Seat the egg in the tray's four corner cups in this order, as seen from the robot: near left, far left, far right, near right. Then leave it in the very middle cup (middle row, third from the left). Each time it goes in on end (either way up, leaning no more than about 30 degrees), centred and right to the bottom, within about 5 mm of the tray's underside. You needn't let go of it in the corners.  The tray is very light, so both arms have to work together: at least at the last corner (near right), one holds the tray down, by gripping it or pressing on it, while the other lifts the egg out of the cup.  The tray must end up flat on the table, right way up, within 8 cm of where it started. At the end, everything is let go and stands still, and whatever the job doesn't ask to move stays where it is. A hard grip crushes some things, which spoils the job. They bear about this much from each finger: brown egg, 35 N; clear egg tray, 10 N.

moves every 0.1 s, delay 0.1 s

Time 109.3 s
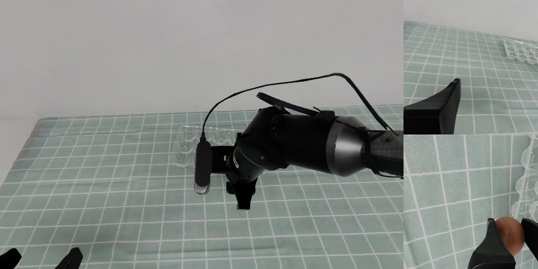C547 R515602319484593534513467594037 L442582277513540591598482494100

R482477515509510525500
R480477516509510525500
R479478517508510525500
R478479519508510525500
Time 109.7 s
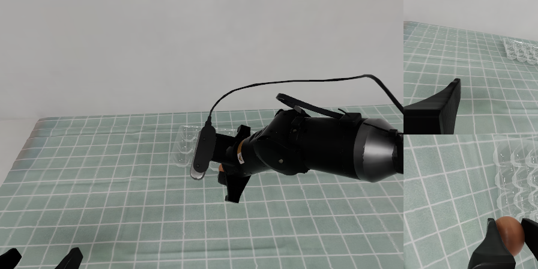C547 R509597324467583544530465589037 L442582277513540591598482494100

R478479519507510526500
R477481520507510526500
R476483521507510526500
R476488522506510526500
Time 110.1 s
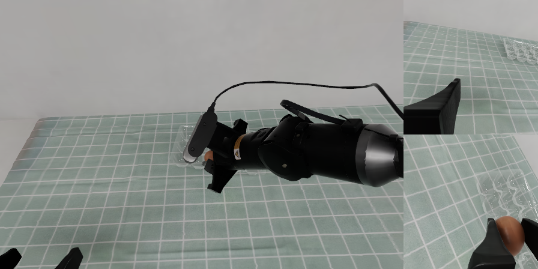C547 R500592329452569554548470582037 L442582277513540591598482494100

R476491522505509526500
R476494521505508526500
R476495521504509526500
R484495515503506519500
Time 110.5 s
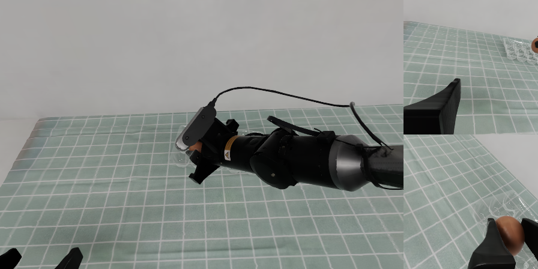C547 R493594335442555560561480577037 L442582277513540591598482494100

R486496513503506518500
R486494513504505517500
R485494514504505517500
R489492510504504513500
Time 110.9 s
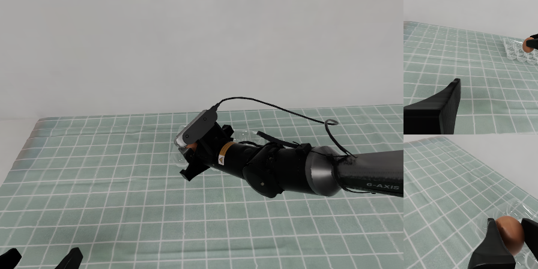C547 R490596338439547564567488573037 L442582277513540591598482494100

R490491509504503513500
R491490508504503512500
R491492509503503512500
R491492508503503511500
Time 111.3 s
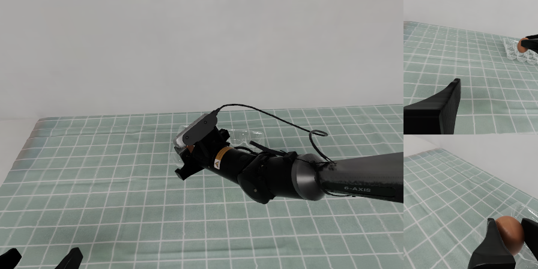C547 R488597339437541566570494571037 L442582277513540591598482494100

R492492508503503512500
R492492508504503512500
R494490507504503509500
R496489505504502507500
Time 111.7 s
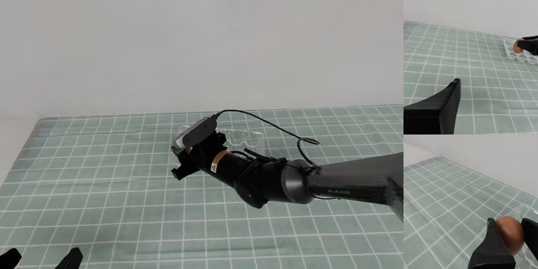C547 R486599341435535568572499569037 L442582277513540591598482494100

R498487504503501505500
R498487504503501504500
R499488504503501504500
R499488504503501503500
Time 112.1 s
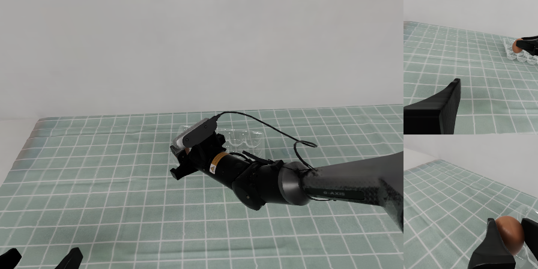C547 R485599341435534568573500569037 L442582277513540591598482494100

R499489503503501503500
R499492503
R500495502
R500497500
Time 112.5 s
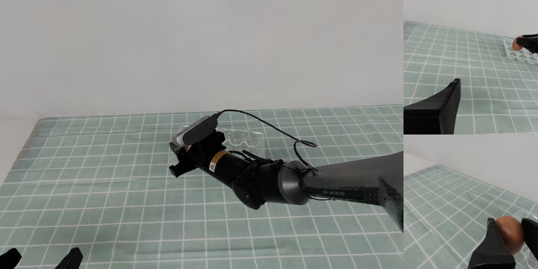C547 R485597342435531570573501568037 L442582277513540591598482494100

hold
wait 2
R499509499499499498500
R499516499498499497500
R499521498498499497500
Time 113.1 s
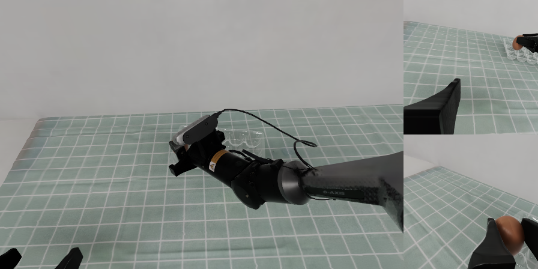C547 R485597342435531570573501568037 L442582277513540591598482494100

R499519499498500497500
R499518499498500497500
R499515499
R499515499498499498500
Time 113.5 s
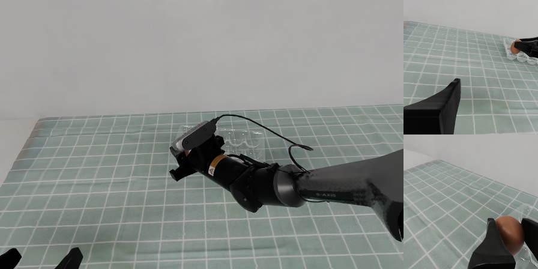C547 R485602341436533569573500568037 L442582277513540591598482494100

R499515499
R499514500
R499514500498500498500
R499512500
